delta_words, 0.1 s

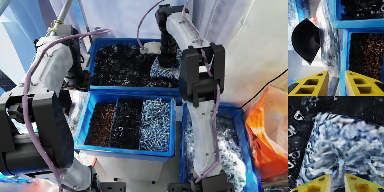R 92 618 570, 3 99 12, 13 -12 98, 15. L -224 565 407, -15 96 22, 99 16 -5, 20. Camera 710, 0 83 55, 100 0 0

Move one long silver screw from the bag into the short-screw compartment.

R right 1 down 8 away 4 tipaway 1 tipleft 1 close 1 L right 0 tipaway 0 close 1
